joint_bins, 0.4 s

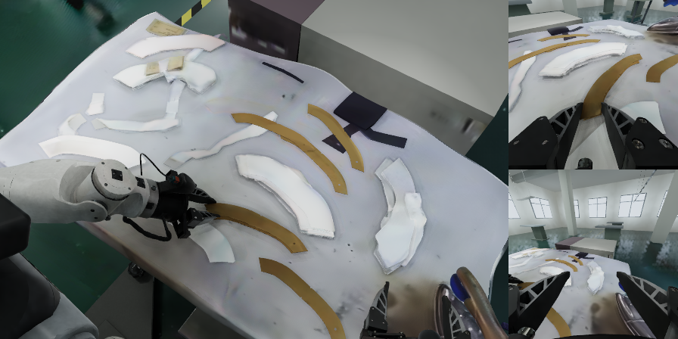R joints -97 -74 150 -117 1 39 81, 359 -409 234, 90 36 -25, 37 -93 -2, 82. L joints 77 -49 -39 -120 -50 43 23, 381 4 19, 57 -49 -67, -65 -76 1, 30. Camera 43 -345 945, 43 31 -85, 58 -82 0

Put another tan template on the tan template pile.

128 128 128 128 128 128 128 255 125 129 131 128 125 127 130 53
